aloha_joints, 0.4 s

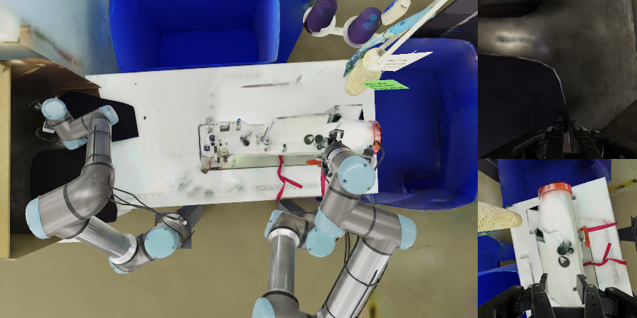R joints 71 -121 99 -83 -88 -98, 344 -264 457, 25 -4 -97, -95 17 -26, 44. L joints 115 -56 101 -157 -65 43, 524 817 56, 11 52 -85, 19 82 53, 9. Camera 293 3 1459, 2 0 -100, 0 -100 0
[2.006, -0.970, 1.770, -2.739, -1.132, 0.751, 0.10, 1.248, -2.104, 1.723, -1.451, -1.528, -1.712, 0.51]

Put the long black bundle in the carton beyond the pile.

[2.137, -0.813, 1.539, -2.709, -1.062, 0.737, 0.00, 1.248, -2.104, 1.723, -1.451, -1.528, -1.712, 0.52]
